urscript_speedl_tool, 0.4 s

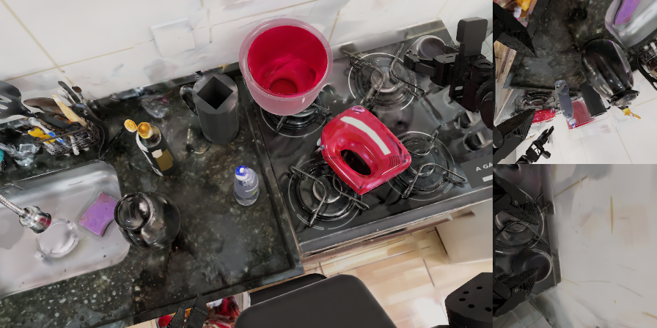R 453 922 594, -10 62 77, 99 -2 15, 82. L -105 912 -3, 28 43 86, 47 -84 26, 95. Camera 1170, 0 95 30, 100 0 0

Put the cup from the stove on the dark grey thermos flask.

speedl(in_tool([-0.079, 0.117, 0.051, -0.35, -0.25, 0.33]), a=5) # right
rq_move(35) # right
speedl(in_tool([0.000, 0.000, 0.000, 0.00, 0.00, 0.00]), a=5) # left
rq_move(0) # left
